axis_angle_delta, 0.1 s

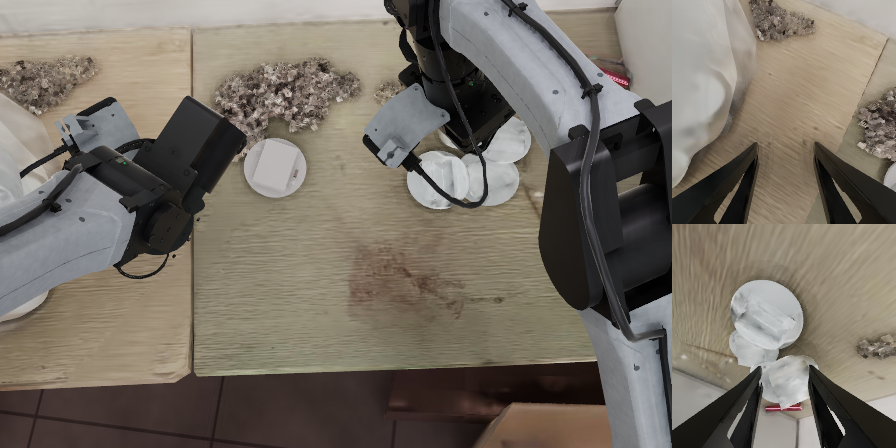R 413 -159 40, -3 -24 -97, 79 59 -17, 50. L 338 184 38, 46 33 -83, 56 -83 -1, 58. Camera -1 -12 839, 36 -1 -93, 0 -100 1

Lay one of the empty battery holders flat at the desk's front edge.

right position: 0.0 0.4 0.9; rotation: 0.91 -0.41 0.00 1.5; gripper: 2.3
left position: 0.0 0.0 0.0; rotation: -0.56 -0.68 0.48 0.1; gripper: 5.7
